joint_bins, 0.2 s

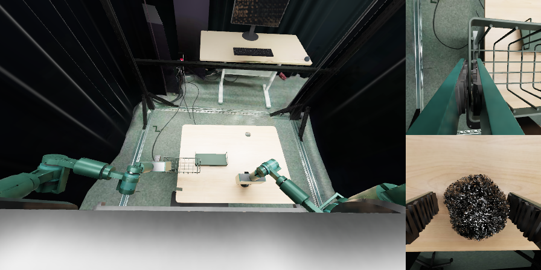R joints -103 82 76 -82 6 67 28, 229 -296 31, 0 0 -100, 1 -100 0, 79. L joints 60 67 1 -103 -9 79 -106, 296 223 184, 34 -9 -94, -1 -100 9, 6. Torso joints 58. Base. Camera 60 1 987, 48 -2 -88, 1 -100 2

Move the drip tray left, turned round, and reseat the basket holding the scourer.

129 128 128 128 128 129 127 238 128 128 128 128 128 128 128 0 128 128 128 128
